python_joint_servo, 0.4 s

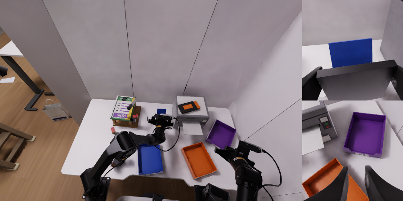R joints -18 34 -40 0 55 0, 179 -363 268, 68 -17 -71, -29 -96 -5, 20. L joints -53 132 -79 -72 -48 43, 445 -33 111, 93 -7 -36, -8 -100 -1, 81. Camera -99 12 972, 62 4 -79, 8 -100 2
right.servo_j([-0.314, 0.590, -0.699, -0.004, 0.959, 0.005])
right.gripper.move(0.020)
left.servo_j([-0.932, 2.300, -1.385, -1.251, -0.841, 0.749])
left.gripper.move(0.081)

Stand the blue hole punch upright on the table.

left.servo_j([-0.942, 2.258, -1.362, -1.264, -0.861, 0.759])
left.gripper.move(0.040)
